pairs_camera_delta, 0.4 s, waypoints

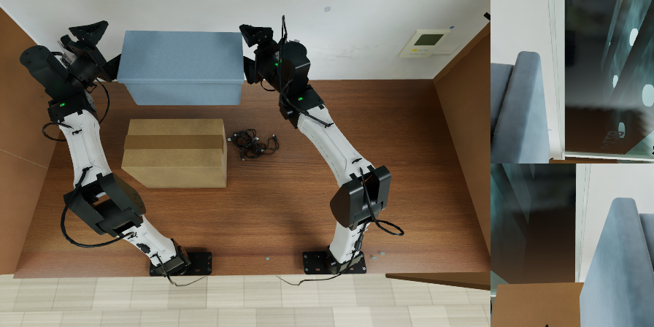R -1 -317 659, -62 -72 32, 0 41 91, 94. L -345 -317 640, 46 -82 34, -2 -39 -92, 94. Camera 902, 0 -37 -93

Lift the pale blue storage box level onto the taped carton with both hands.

R: position x=-12 y=+65 z=-29 rotation rx=-0.2 ry=-1.2 rz=-2.1 | L: position x=+10 y=+64 z=-14 rotation rx=-1.4 ry=+3.1 rz=+3.5
